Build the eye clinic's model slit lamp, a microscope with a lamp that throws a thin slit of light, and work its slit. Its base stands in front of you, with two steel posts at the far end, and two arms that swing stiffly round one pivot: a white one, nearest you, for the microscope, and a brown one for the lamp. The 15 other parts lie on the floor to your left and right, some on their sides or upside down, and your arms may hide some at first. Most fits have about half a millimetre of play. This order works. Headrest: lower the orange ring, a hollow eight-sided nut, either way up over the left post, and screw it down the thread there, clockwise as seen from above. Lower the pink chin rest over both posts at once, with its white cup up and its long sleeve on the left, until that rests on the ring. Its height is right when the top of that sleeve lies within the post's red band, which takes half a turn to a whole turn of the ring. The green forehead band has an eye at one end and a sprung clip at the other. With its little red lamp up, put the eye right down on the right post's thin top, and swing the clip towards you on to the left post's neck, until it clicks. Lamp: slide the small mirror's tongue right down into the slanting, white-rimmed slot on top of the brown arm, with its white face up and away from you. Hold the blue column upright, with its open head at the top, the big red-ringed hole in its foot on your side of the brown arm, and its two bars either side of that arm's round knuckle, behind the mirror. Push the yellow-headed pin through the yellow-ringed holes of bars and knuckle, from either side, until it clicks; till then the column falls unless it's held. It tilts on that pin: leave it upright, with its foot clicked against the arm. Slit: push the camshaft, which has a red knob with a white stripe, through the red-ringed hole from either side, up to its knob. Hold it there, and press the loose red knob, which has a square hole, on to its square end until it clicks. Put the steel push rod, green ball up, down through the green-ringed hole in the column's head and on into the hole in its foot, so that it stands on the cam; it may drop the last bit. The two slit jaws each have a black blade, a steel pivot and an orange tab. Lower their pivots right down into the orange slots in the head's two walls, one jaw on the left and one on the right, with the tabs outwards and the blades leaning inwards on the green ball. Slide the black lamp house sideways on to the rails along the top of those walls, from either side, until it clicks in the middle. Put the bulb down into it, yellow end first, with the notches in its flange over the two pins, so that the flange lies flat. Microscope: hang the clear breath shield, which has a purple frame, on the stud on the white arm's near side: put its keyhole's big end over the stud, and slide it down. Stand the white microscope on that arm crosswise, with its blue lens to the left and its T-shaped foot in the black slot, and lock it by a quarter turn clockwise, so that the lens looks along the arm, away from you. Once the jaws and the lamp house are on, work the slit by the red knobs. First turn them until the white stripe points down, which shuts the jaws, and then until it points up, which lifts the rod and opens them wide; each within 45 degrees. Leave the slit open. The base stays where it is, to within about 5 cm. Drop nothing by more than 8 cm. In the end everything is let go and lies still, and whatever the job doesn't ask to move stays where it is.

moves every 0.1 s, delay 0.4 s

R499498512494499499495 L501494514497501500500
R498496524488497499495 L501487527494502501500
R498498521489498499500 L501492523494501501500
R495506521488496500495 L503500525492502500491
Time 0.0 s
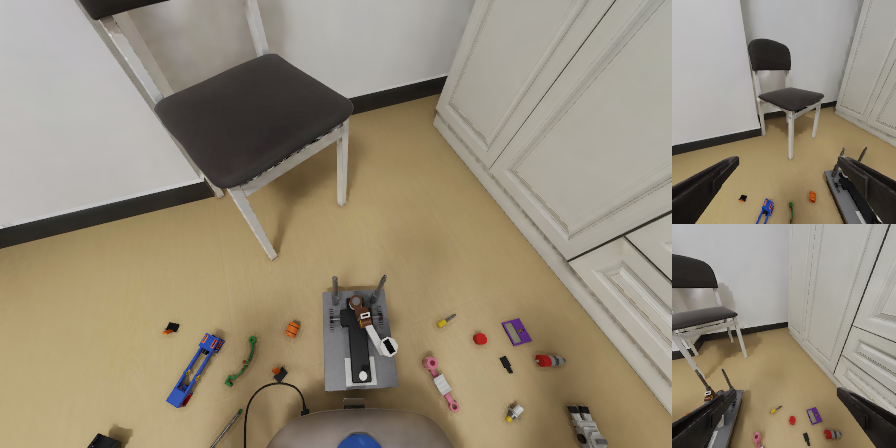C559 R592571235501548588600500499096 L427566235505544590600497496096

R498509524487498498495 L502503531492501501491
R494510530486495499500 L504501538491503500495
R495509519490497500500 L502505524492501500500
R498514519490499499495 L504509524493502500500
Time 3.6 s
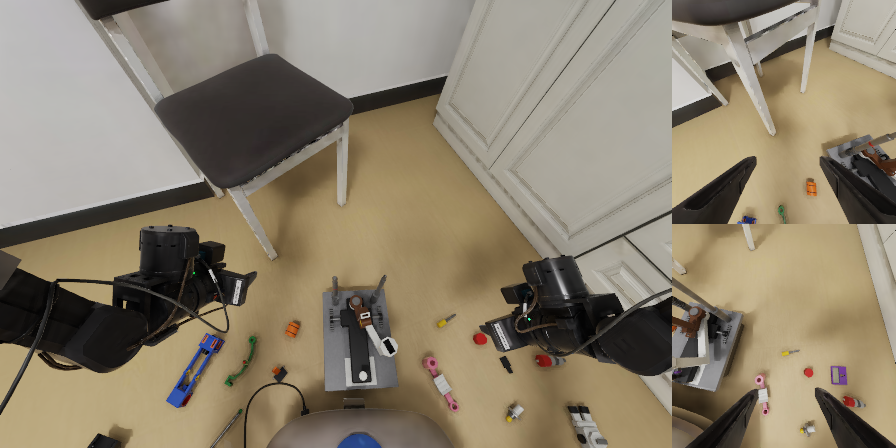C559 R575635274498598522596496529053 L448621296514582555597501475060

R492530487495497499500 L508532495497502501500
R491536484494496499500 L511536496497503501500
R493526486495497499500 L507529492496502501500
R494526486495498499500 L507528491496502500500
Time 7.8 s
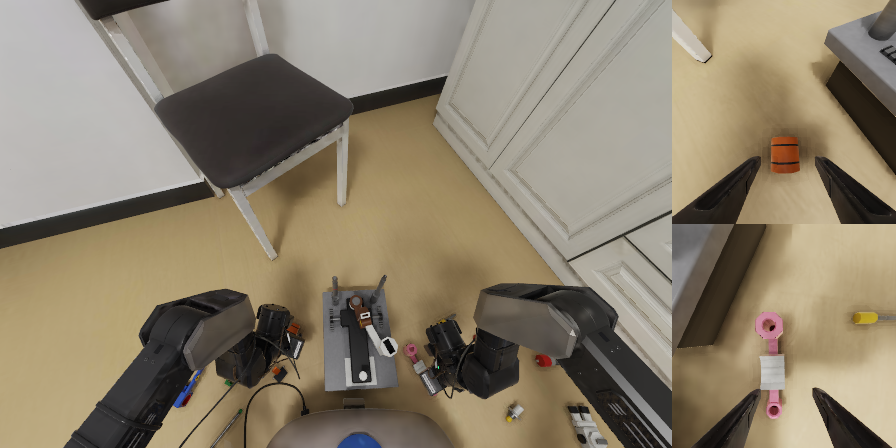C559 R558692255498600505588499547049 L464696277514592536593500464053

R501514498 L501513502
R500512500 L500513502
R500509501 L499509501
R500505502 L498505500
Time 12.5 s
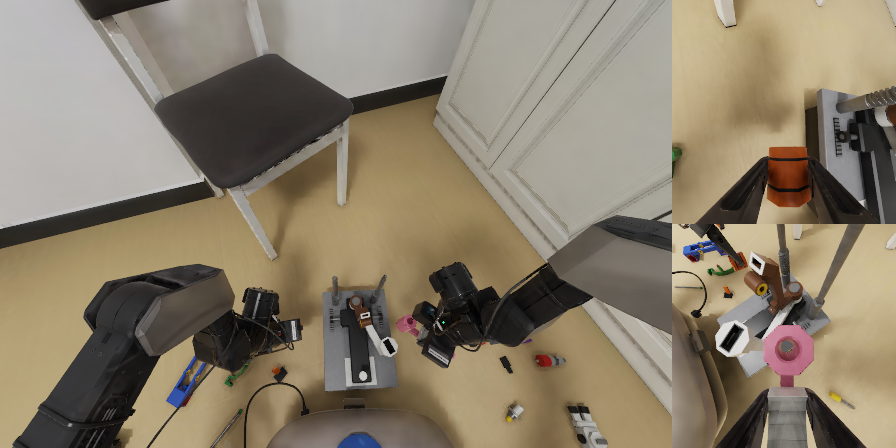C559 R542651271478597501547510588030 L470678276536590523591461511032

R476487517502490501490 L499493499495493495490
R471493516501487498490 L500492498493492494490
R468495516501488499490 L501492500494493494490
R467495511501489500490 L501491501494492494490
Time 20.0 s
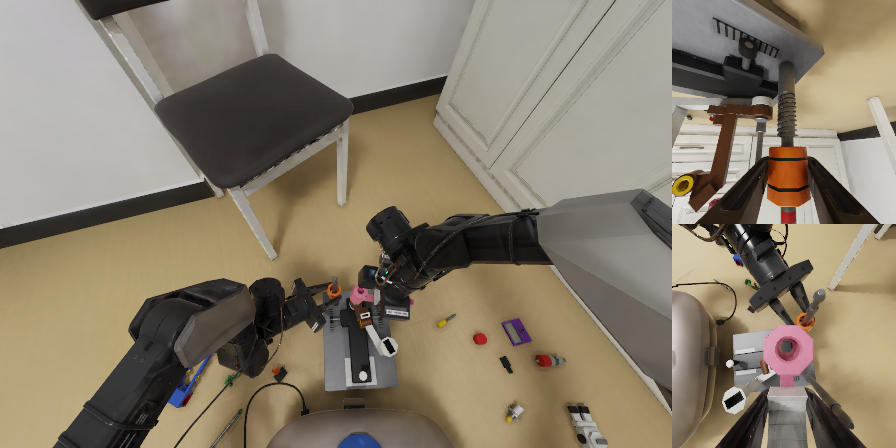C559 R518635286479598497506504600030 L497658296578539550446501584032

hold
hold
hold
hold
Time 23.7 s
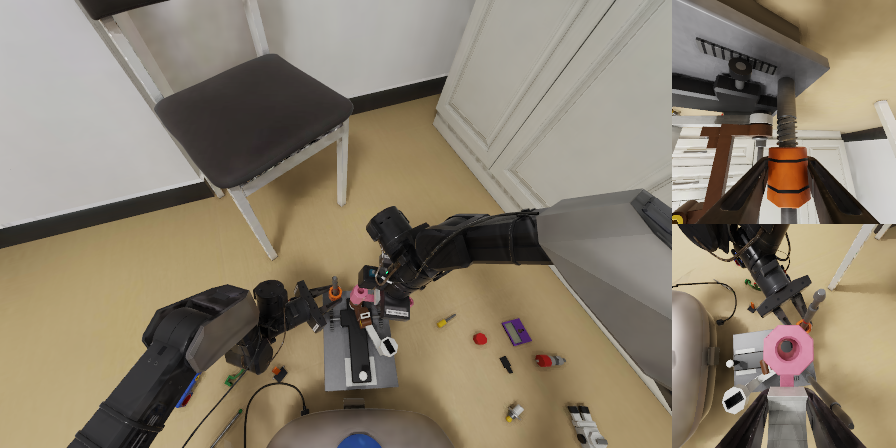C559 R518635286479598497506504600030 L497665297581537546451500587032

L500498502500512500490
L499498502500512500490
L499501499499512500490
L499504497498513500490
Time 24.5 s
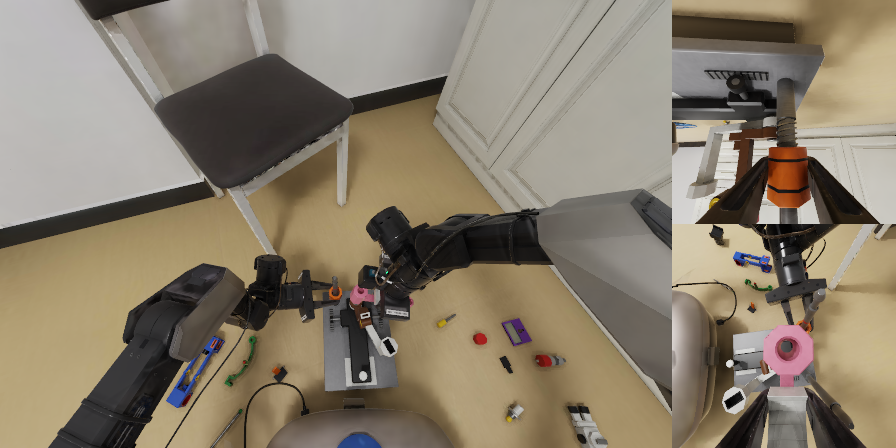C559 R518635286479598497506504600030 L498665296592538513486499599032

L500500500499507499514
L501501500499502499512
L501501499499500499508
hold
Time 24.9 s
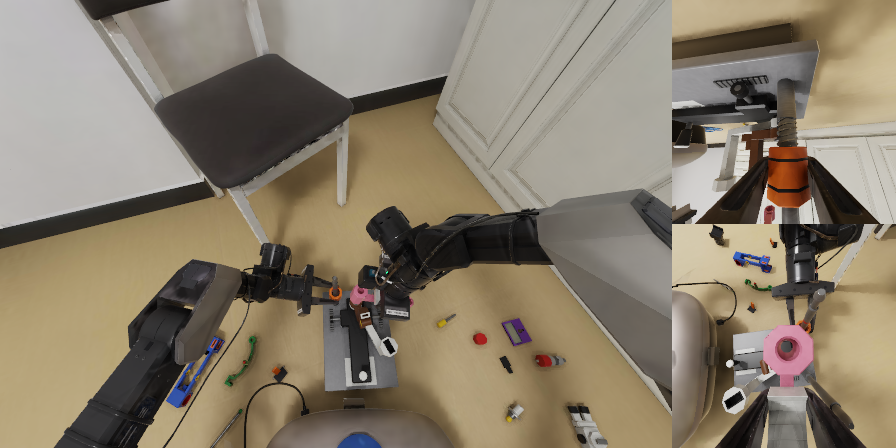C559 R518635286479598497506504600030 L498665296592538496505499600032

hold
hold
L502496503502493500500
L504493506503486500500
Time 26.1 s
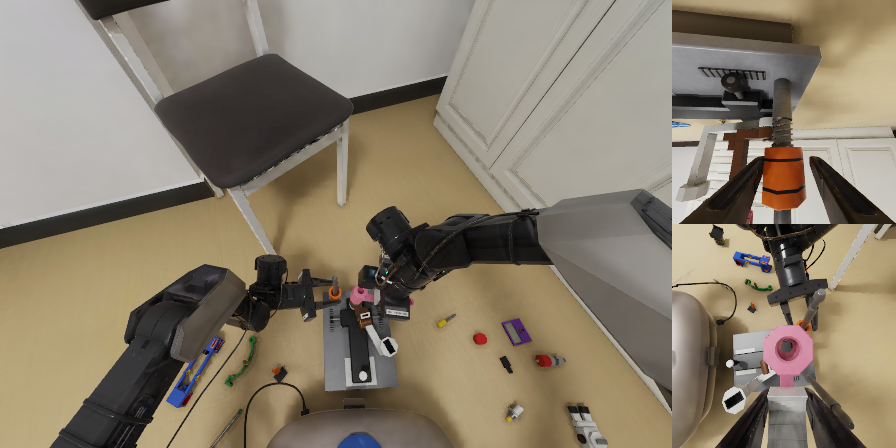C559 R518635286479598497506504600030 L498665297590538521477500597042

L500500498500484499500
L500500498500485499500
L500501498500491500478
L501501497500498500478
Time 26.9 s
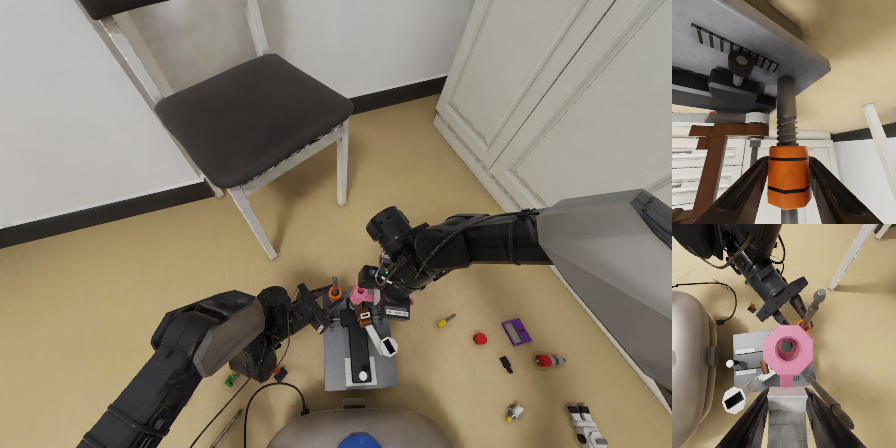C559 R518635286479598497506504600030 L498665297574537555441499580034

L499496504501512500490
L499496503500515500490
L499497503500514500490
L499497503500514500490
L499498503500514500490
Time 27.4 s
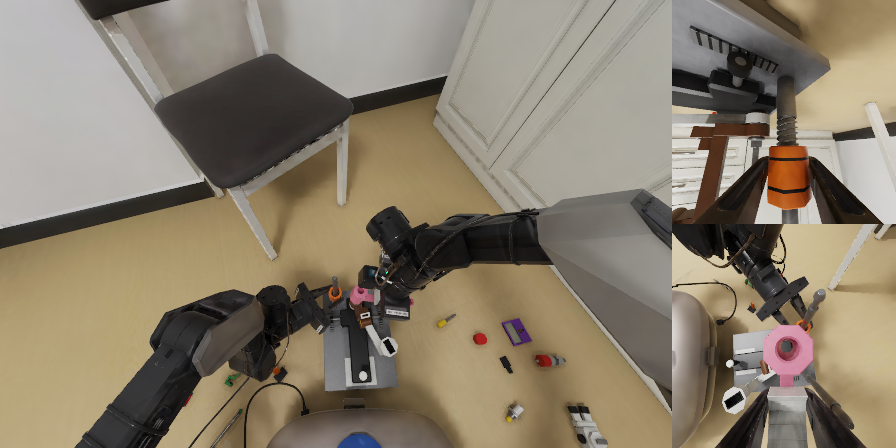C559 R518635286479598497506504600030 L498665297577537552445499583034

L499498502499514500490
L498499502499514500490
L498501500499512500490
L498503498499511500490
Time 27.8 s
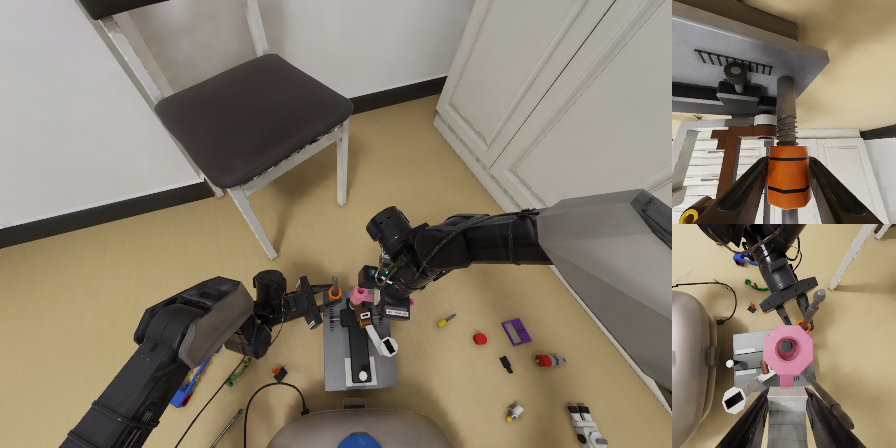C559 R518635286479598497506504600030 L498665297586537534464499593034

L498504498499509500490
L498503499498510500490
L498503499499512500490
L498501500499513500490
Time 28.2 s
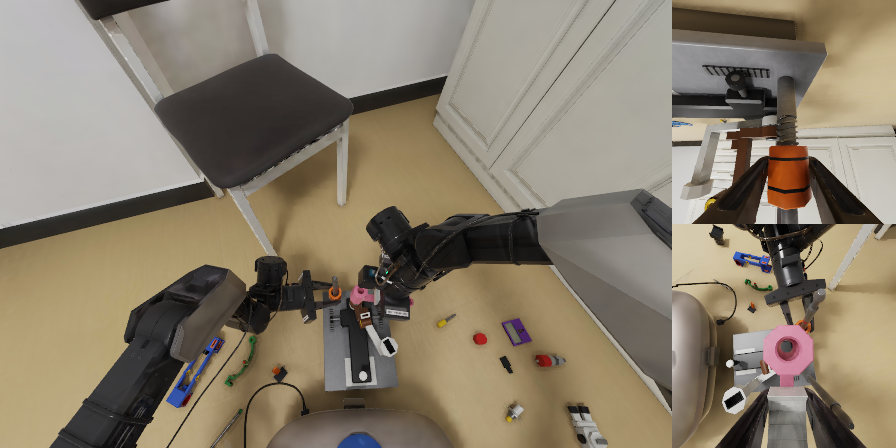C559 R518635286479598497506504600030 L498665296591538516483499599034

L499501500499514500490
L499502500499508500490
L499504499
L498503500
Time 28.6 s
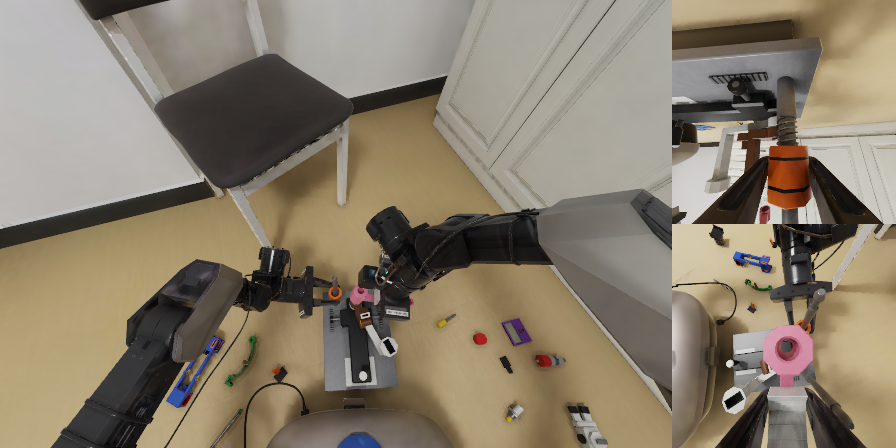C559 R518635286479598497506504600030 L498665296593538501500499600034

hold
hold
L499500501500500501514
L499500500500500500510
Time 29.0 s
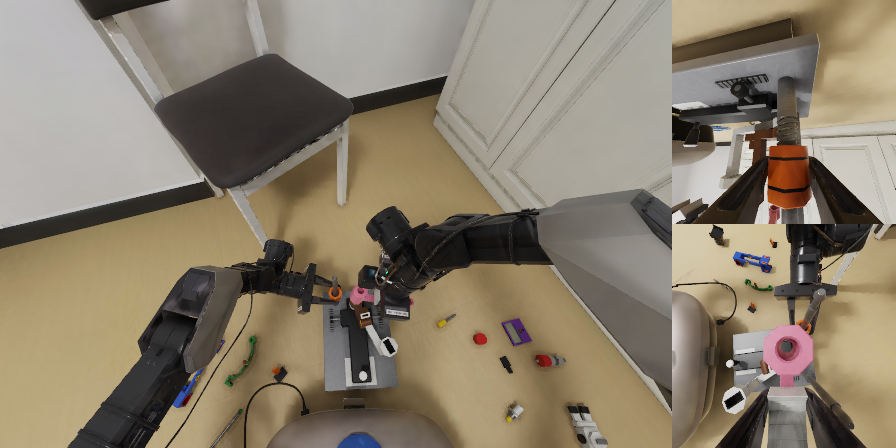C559 R518635286479598497506504600030 L498665295592537491510499600034

L499500500500499500506
hold
hold
hold
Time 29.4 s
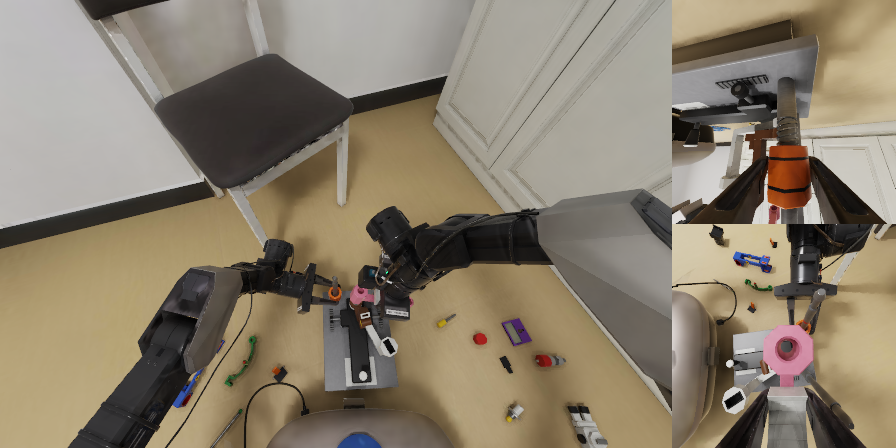C559 R518635286479598497506504600030 L498665296592538491510500600040

L503496504501493500500
L505494506502486500500
L504491503503484500500
L503490502503484499500
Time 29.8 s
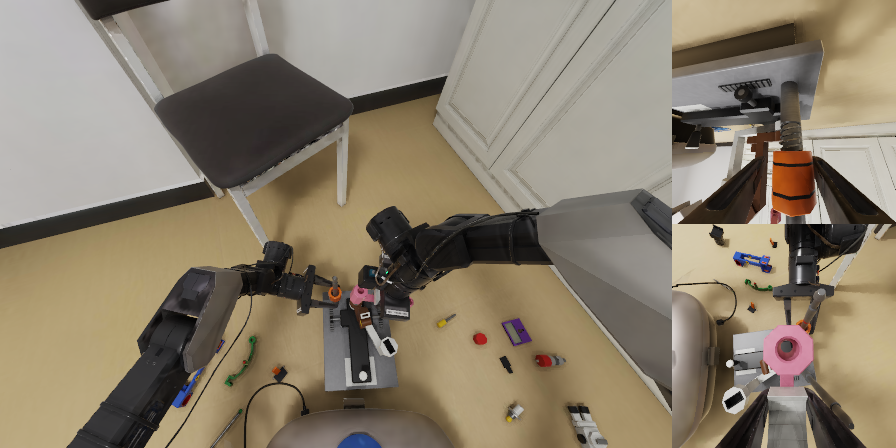C559 R518635286479598497506504600030 L498666295592538491509500600043

L503495497501484499500
L501501495500484500500
L501501495500484500500
L502500495500484499500
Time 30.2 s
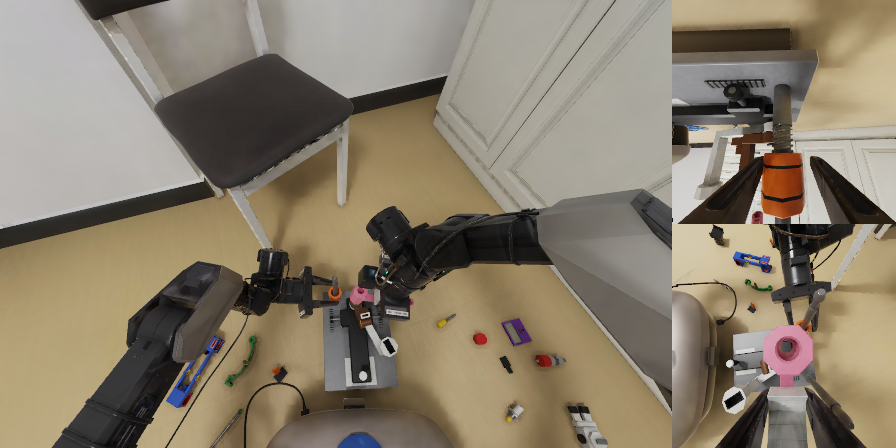C559 R518635286479598497506504600030 L498666297592539510489499599043

L502499497501484499500
L502499497501485500500
L501499497500485500500
L500499498500484499500
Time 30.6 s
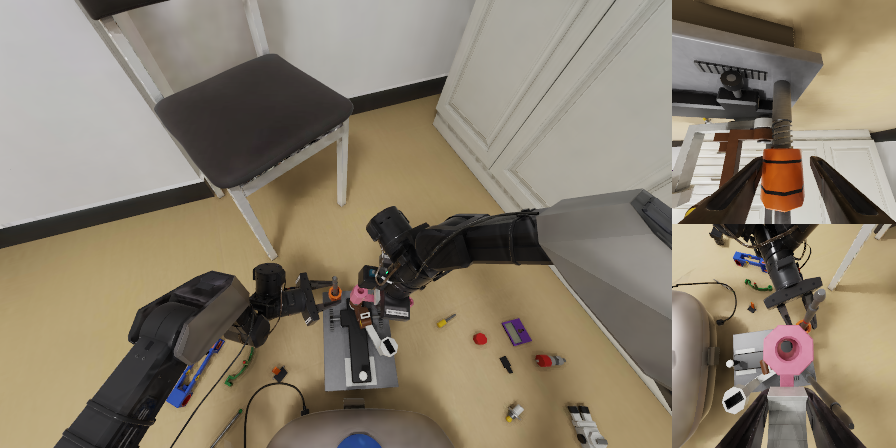C559 R518635286479598497506504600030 L497665298586538532465500594043

L501499497500491499477
L502499496500498500478
L500499498500499500487
L500499499500500500487
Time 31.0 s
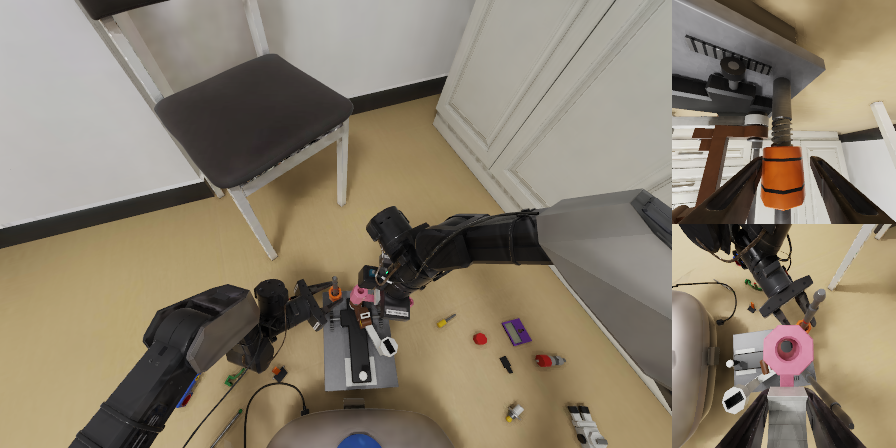C559 R518635286479598497506504600030 L497665298577538552444499583043

L500500499500500500487
L500497501501506500490
L499495503501512500490
L499497502500515500490
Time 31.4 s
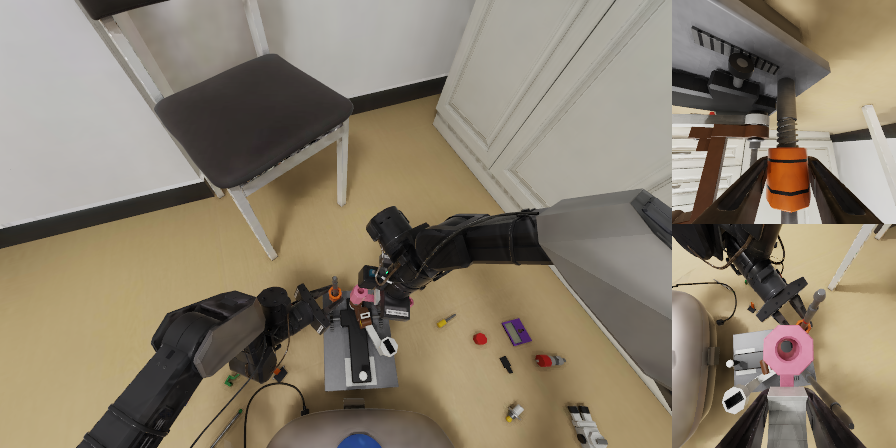C559 R518635286479598497506504600030 L498665297574538555440500580034

L499497502500514500490
L499498502500514500490
L499499502500514500490
L499499502500514500490
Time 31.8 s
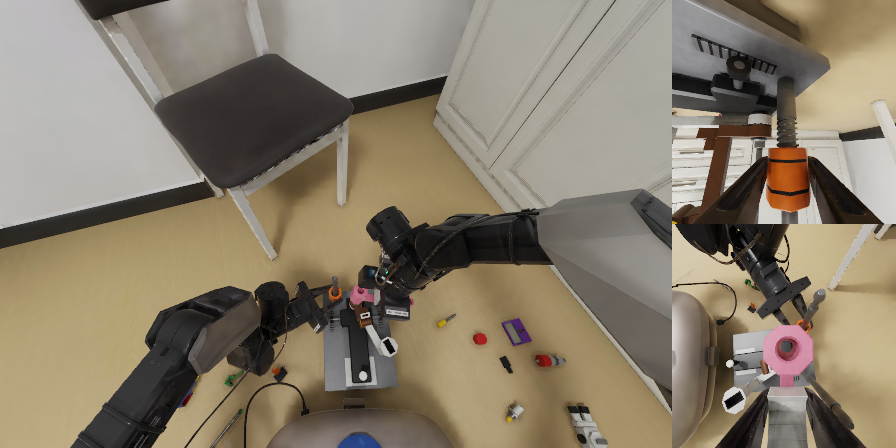C559 R518635286479598497506504600030 L498665297580537547449499586034

L499499501499514500490
L499502498498514500490
L498505496498514500490
L498504497499514500490
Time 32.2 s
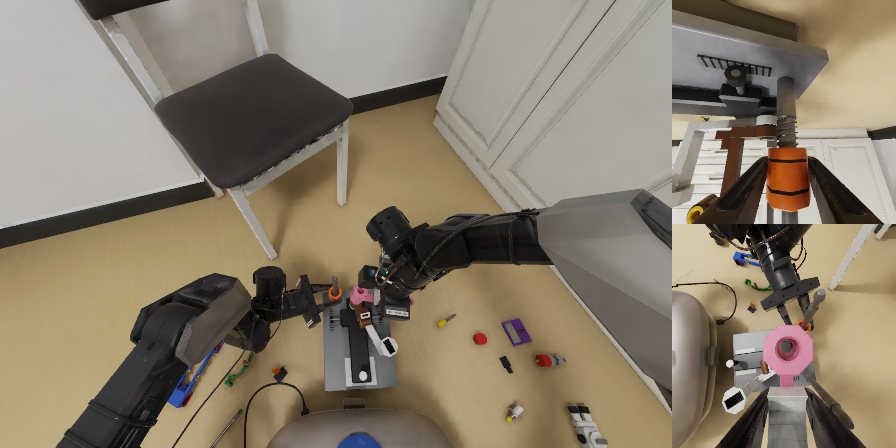C559 R518635286479598497506504600030 L498665296588538529469499595034

L499503499499513500490
L499502500498513500490
L499502500499514500490
L499502500500508499514
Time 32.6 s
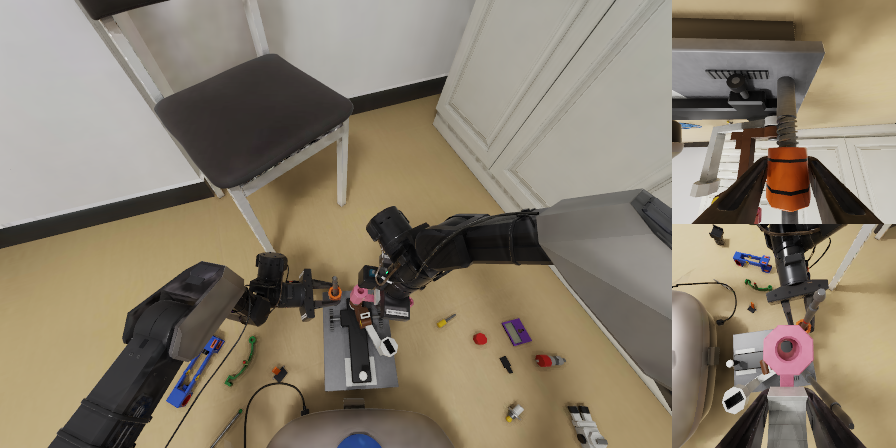C559 R518635286479598497506504600030 L498665296592538510490499599034

L499505499499502500509
L499504499500500500506
hold
hold
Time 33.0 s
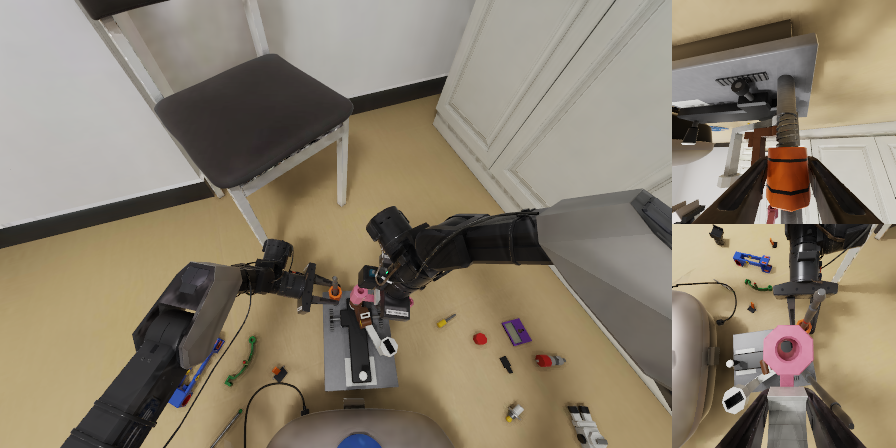C559 R518635286479598497506504600030 L498664296592538492509500600035

hold
L501498503501493500500
L504495506502486500500
L503492502502483500500
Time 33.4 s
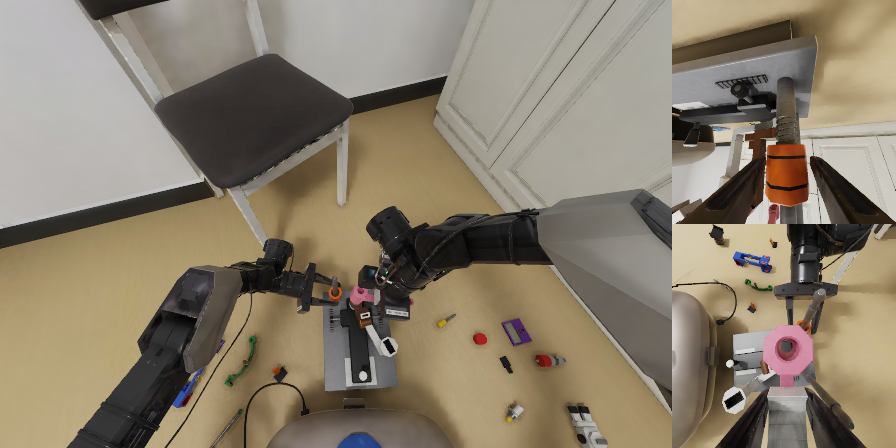C559 R518635286479598497506504600030 L498665296592538491510500600043

L502489504503483499500
L503494499502484499500
L502502494500485500500
L502502494499485500500
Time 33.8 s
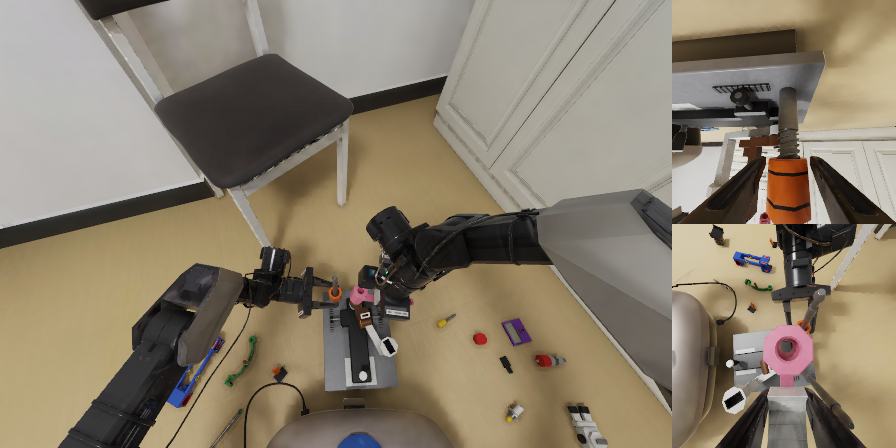C559 R518635286479598497506504600030 L497667296592539504496501600043

L502500496499485499500
L502500496500484499500
L502501496500484500500
L502501497500484500500
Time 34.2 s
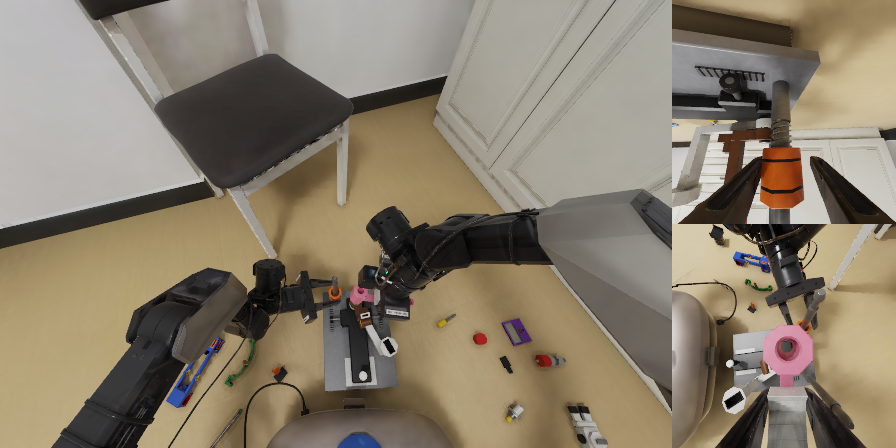C559 R518635286479598497506504600030 L497665298588538527471499596043

L501500497500485500500
L502501497500492500478
L502501496500498500478
L501500499500499500487
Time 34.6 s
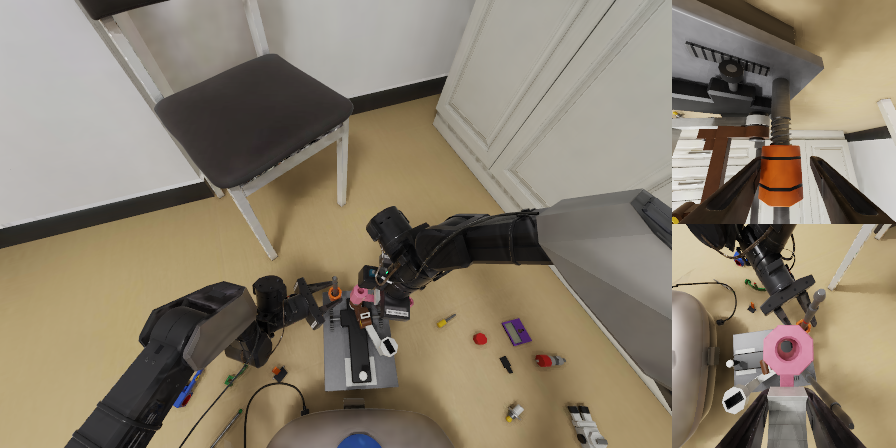C559 R518635286479598497506504600030 L497665298579538548449499586043

L501500499500500499490
L501500500500500499490
L501500499500500500490
L500499501500506500490
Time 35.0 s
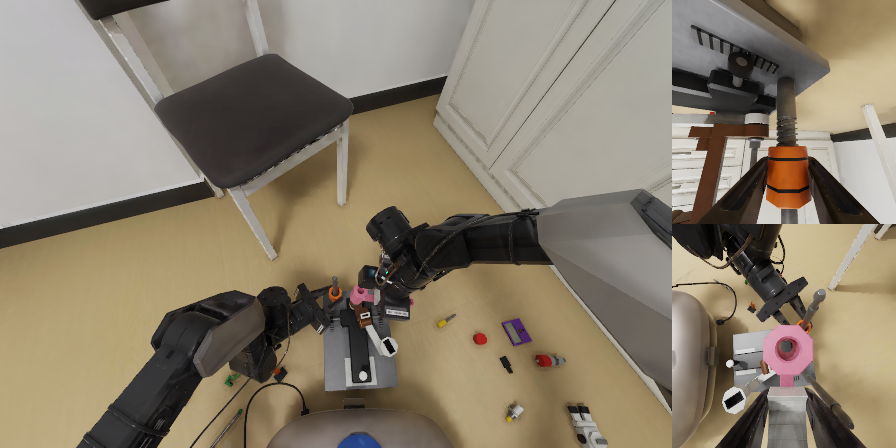C559 R518635286479598497506504600030 L498665297574538555440499580032

L499496504501512500490
L499497503500515500490
L499498503500514500490
L499498502500514500490
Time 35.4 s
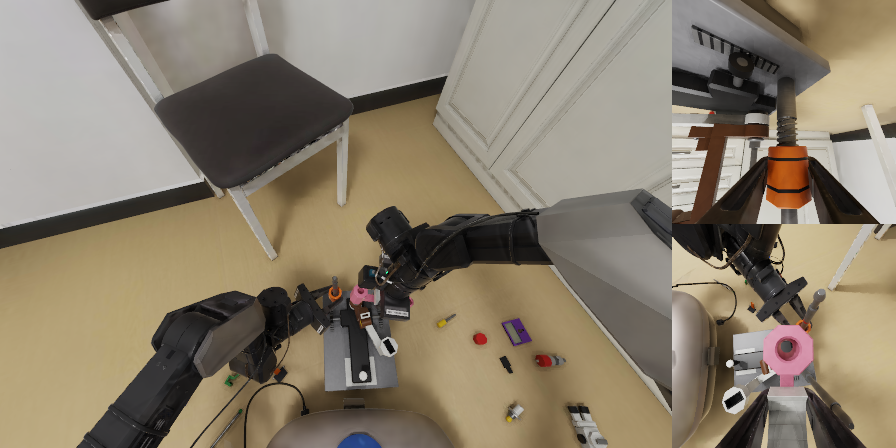C559 R518635286479598497506504600030 L498665297575537555441499581032

L499498502500514500490
L499498502500514500490
L499499502499514500490
L499501500499513500490
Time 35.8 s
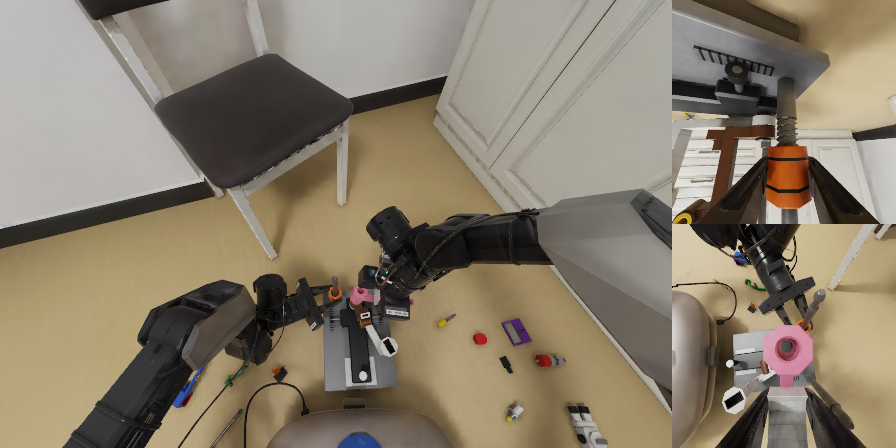C559 R518635286479598497506504600030 L498665297584537539459499591032

L498503498498511500490
L498503498498509500490
L498502499499510500490
L498502499499512500490
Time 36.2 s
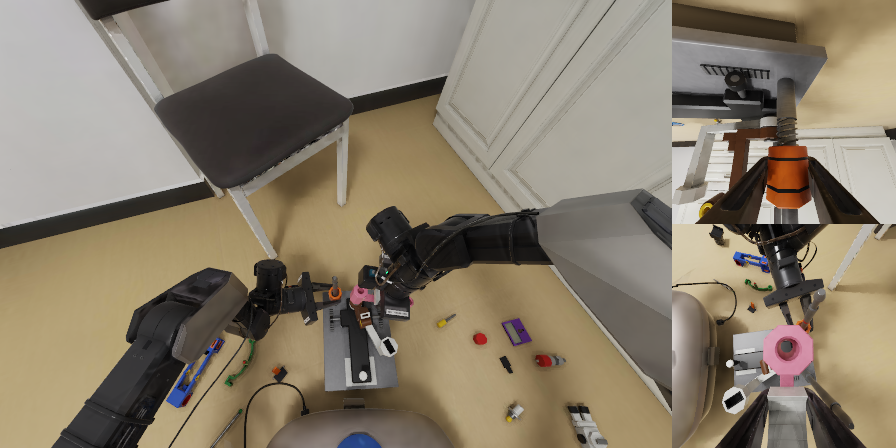C559 R518635286479598497506504600030 L498665296590538520479499598032

L499502499499514500490
L500501500499514500490
L499502500499507499490
L499502500
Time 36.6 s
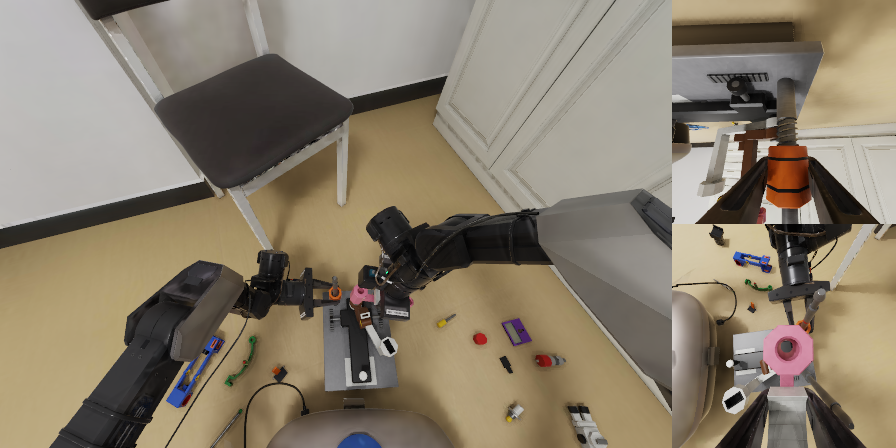C559 R518635286479598497506504600030 L498665296592538506494499600032

L499503499
hold
hold
L499501500499500501514
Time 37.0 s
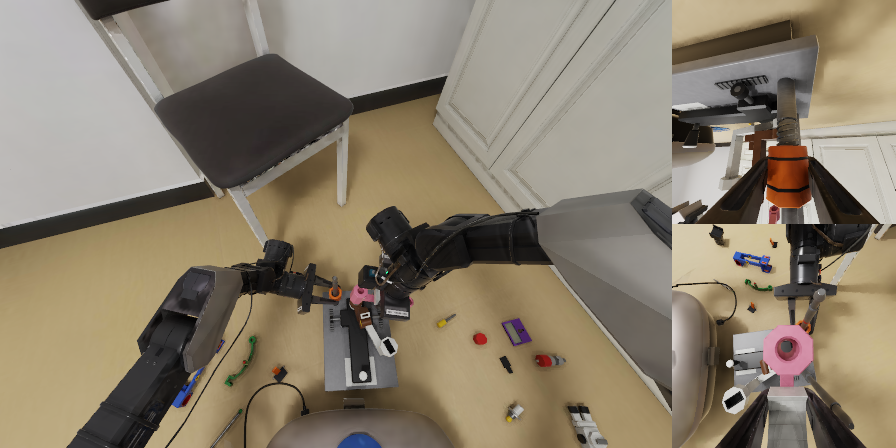C559 R518635286479598497506504600030 L498665295592537492509499600032

L499501500499500500512
L499500500500500500508
hold
hold
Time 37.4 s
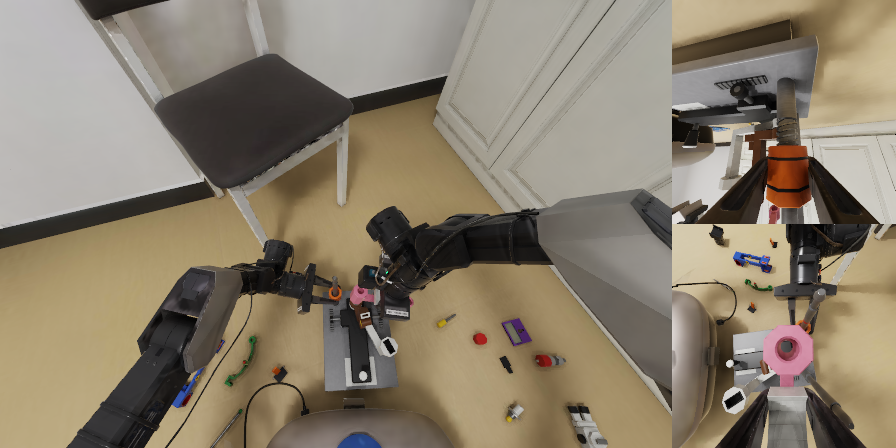C559 R518635286479598497506504600030 L498665296592537492509499600033

hold
L503496504502493500500
L505493506503486500500
L504491502502484500500
